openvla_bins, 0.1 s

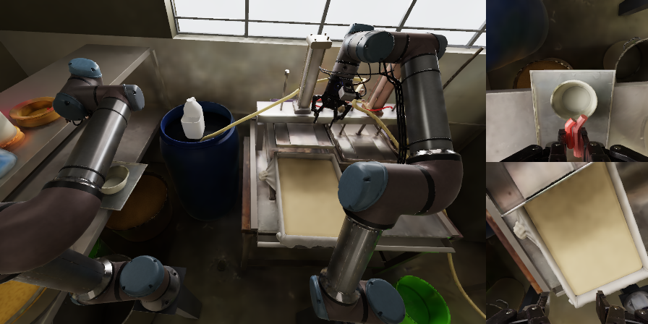R 315 -152 773, -17 84 52, 87 38 -33, 55. L -583 -110 826, -34 57 75, -14 76 -64, 17. Camera 934, 2 -67 -74

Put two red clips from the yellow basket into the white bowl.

128 128 128 128 128 128 161 123 142 143 128 128 128 1
